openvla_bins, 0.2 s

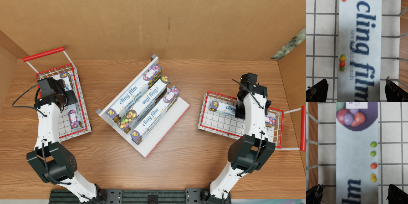R 453 49 907, 40 40 83, -29 91 -30, 62. L -435 -18 934, -15 -10 98, 94 -32 11, 61. Camera 988, 0 -32 -95

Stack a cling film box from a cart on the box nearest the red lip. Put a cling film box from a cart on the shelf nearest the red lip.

128 131 135 128 128 128 164 128 131 136 127 128 128 164
